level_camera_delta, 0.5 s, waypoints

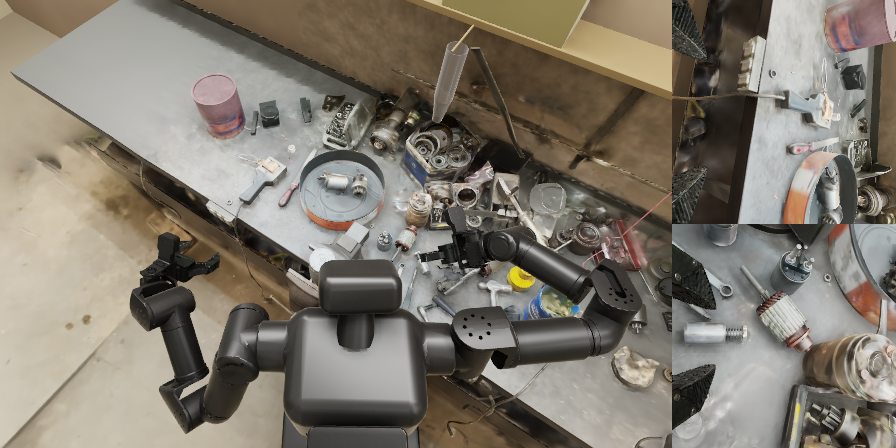R 283 1210 565, -27 89 36, 94 17 30, 56. L -424 1151 575, 30 58 76, 92 2 -38, 95. Camera 1293, -2 87 49, 100 2 0

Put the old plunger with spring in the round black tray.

R501513485499500500499
